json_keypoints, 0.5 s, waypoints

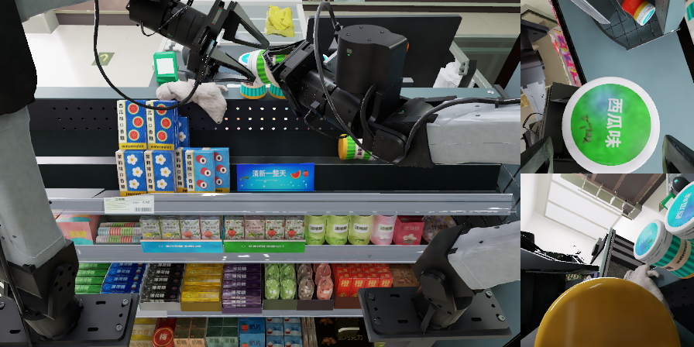R 282 -49 266, 85 53 -9, 18 -44 -88, 51. L 293 -11 273, -20 -90 -39, 89 -33 32, 70. Camera -244 -3 551, 71 -3 -70, -3 -100 1
{"right": {"points": [180.5, -112.4, 277.1, 275.4, -33.4, 297.5, 288.4, -65.0, 235.1]}, "left": {"points": [317.0, 96.7, 319.6, 332.7, -26.5, 287.9, 253.2, 3.6, 258.9]}}

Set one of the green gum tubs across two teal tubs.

{"right": {"points": [180.6, -112.3, 277.0, 276.5, -35.7, 292.4, 287.5, -62.4, 239.9]}, "left": {"points": [313.3, 67.7, 309.5, 333.2, -55.2, 278.4, 252.8, -26.7, 247.2]}}
